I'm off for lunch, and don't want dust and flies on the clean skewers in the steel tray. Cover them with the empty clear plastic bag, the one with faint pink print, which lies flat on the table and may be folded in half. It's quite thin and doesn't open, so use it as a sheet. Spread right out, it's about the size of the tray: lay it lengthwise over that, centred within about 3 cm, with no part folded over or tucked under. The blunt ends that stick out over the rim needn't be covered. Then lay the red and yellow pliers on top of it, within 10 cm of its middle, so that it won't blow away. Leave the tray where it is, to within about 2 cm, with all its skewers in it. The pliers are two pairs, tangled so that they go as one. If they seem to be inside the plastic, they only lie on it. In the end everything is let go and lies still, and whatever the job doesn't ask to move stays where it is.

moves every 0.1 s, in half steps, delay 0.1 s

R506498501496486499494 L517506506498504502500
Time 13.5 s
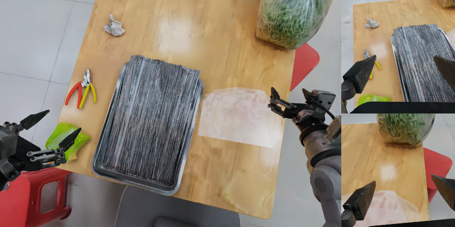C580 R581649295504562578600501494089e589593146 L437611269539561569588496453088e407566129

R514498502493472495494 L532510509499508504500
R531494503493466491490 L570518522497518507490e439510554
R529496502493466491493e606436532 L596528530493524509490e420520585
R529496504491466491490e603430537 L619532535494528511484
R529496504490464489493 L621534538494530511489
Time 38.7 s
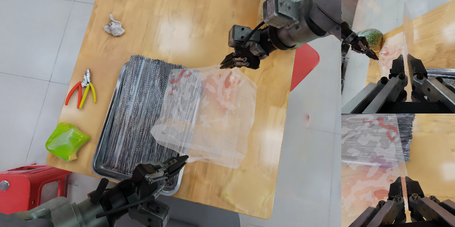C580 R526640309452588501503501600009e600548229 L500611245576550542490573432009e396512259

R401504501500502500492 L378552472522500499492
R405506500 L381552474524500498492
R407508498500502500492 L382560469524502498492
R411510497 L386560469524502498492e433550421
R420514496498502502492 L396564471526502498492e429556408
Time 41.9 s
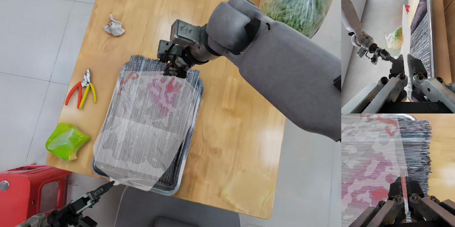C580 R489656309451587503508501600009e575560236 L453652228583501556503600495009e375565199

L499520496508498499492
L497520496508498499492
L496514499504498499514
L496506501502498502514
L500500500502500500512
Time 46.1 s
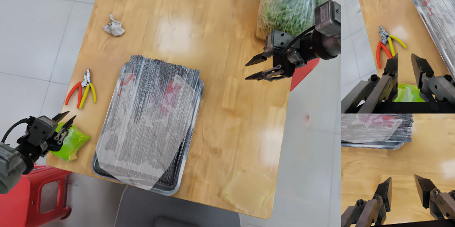C580 R547636302450587502507501600038e614544218 L422645280517576562582524448021e364514211

L484528565476476489500
L484530569478476489500
L483534571478476489500
L487542571480476491500
L486546567483480493500
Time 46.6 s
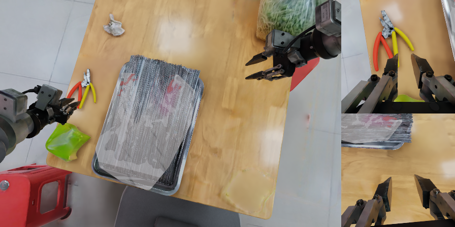C580 R547636302450587502507501600038e614544218 L419656293513588545592506462021e363538197

L491540544489486494500e523558529
L489528532493490497500e511520533
L492516513
L495506507
hold
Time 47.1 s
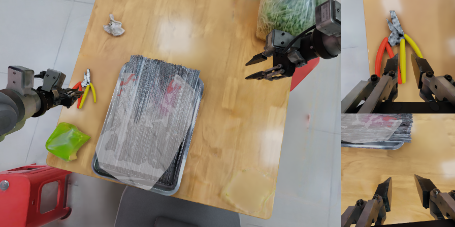C580 R547636302450587502507501600038e614544218 L418661299513590541595501468021e368551200

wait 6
L503518508
L504534514500496500500
L504540512
L500536510e509512521
L497530507e504498524
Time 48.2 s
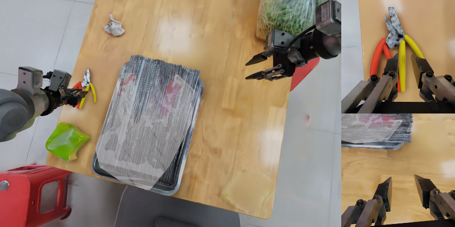C580 R547636302450587502507501600038e614544218 L419669301513590541595500470021e370556201

L493526505
L492514503
L498504500
L498498502500500500479
L498498502500500500479
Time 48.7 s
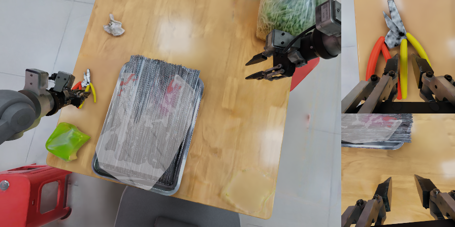C580 R547636302450587502507501600038e614544218 L418672301513591540595500470015e371556204

L498498502500500500485
L498498502502500500489
L498498502502500500489
L498500500500500500489
hold
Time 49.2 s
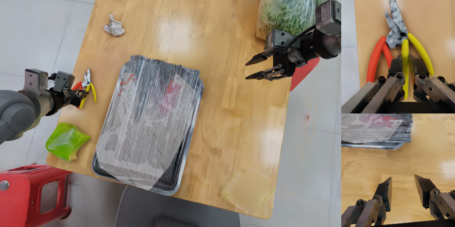C580 R547636302450587502507501600038e614544218 L418672301513590541595500470012e371556204

hold
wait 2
L502486500
L504472497
L511444494
L521422491
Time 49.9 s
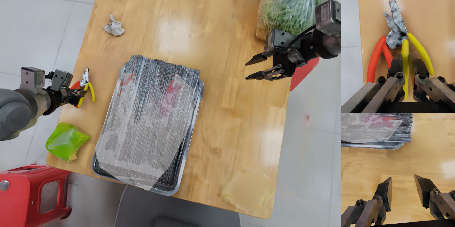C580 R547636302450587502507501600038e614544218 L418667301512591540596500471012e369552204

L536418484e477434512
L549426476e482440515
L569450463
L587466458502502500490
L603486446
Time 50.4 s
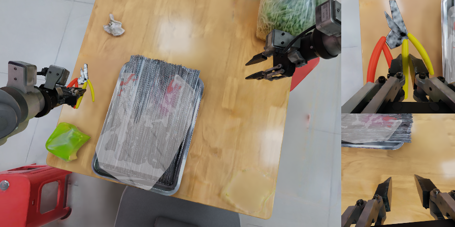C580 R547636302450587502507501600038e614544218 L429651296511590542596502471012e366544205

L612496440501504496490e514540502
L614502438501504496490e519546505
L610500441
L614500440501502496490
L611500443
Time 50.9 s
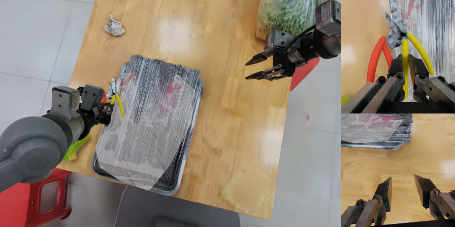C580 R547636302450587502507501600038e614544218 L454651283512589544596502471012e372557205

L603508446501502496490e542566508
L596516451e542558512
L575528460
L562534466
L535538478
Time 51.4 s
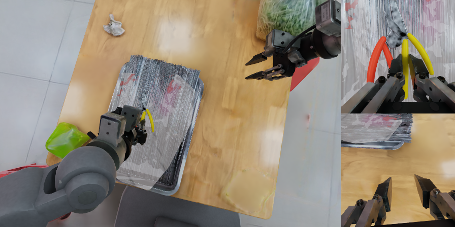C580 R547636302450587502507501600038e614544218 L474656272514588545595501470012e381571206

L524536484e517514516
L509526491e505498521
L501516496
L498508498
hold
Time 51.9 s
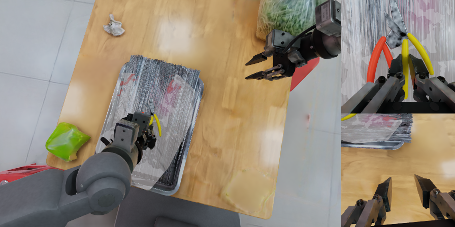C580 R547636302450587502507501600038e614544218 L477661270514589544595500470012e384574208

hold
hold
L502500500500500500514
L502500500500500500511
L502500500500500500509
